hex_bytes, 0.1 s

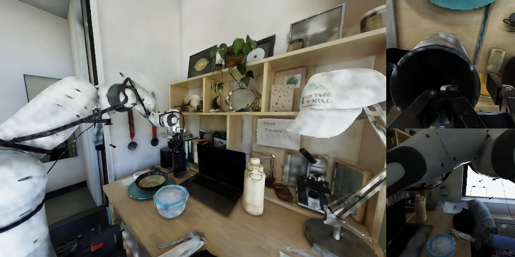R -146 316 926, 0 100 1, -79 0 61, 42. Camera 483, 0 13 99, 100 0 0

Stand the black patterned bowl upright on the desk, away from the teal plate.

7FE7FA800800800800872
